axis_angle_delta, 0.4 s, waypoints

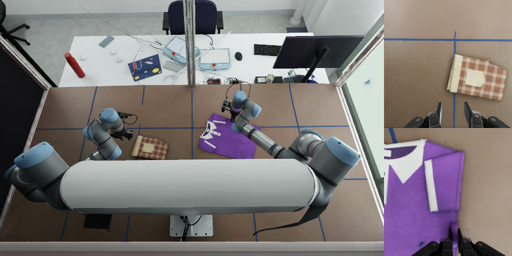R 655 -315 17, 0 1 -100, 95 -31 0, 12. L 424 416 218, 0 0 -100, -1 -100 0, 44. Camera -163 -26 1544, 44 1 -90, -1 -100 -2

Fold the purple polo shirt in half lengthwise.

right position: -0.1 0.0 0.3; rotation: -0.67 -0.74 -0.01 0.2; gripper: 0.0
left position: 0.0 0.0 0.0; rotation: 0.99 0.13 -0.03 0.1; gripper: 4.4
